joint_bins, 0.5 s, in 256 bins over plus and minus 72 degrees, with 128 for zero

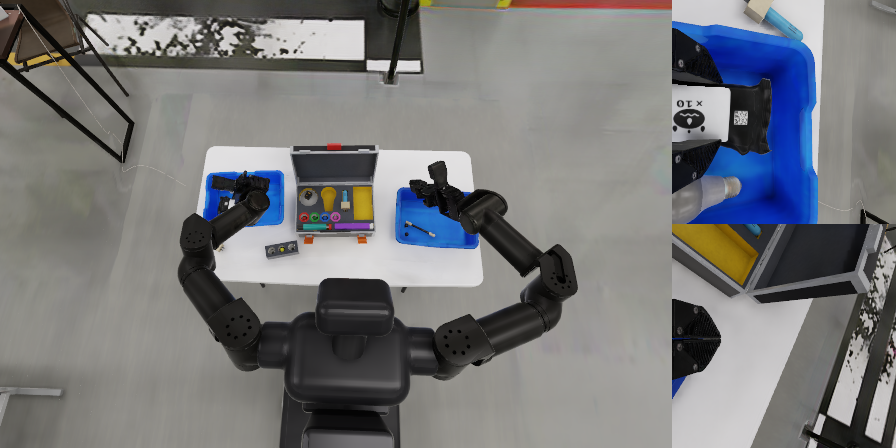R joints -77 -67 86 -102 -84 30 -5, 569 -233 201, 61 37 -71, 52 -86 0, 0. L joints -72 45 -97 -77 149 -45 80, 496 451 88, -2 52 -85, 100 4 0, 49. Camera 26 19 1330, 31 2 -95, 5 -100 0

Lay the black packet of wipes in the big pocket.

128 128 128 128 128 128 128 0 117 140 118 90 124 123 126 82
